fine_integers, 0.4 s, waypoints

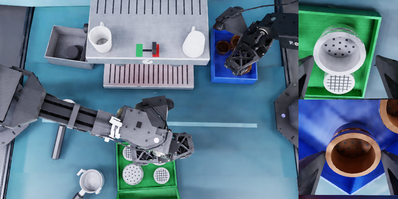R 157 -271 47, -1 -3 -100, 68 -73 1, 59. L -115 -25 57, -1 -3 -100, 19 -98 2, 66. Camera -173 -2 801, 27 1 -96, 2 -100 -1
15727,-27098,4687,29043,11451,-369,5939,-11483,-2479,5720,31021,2955,-190,6633

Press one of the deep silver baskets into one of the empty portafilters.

15787,-27010,4601,29071,11375,-322,4854,-11696,-2127,4910,31303,2931,78,6740
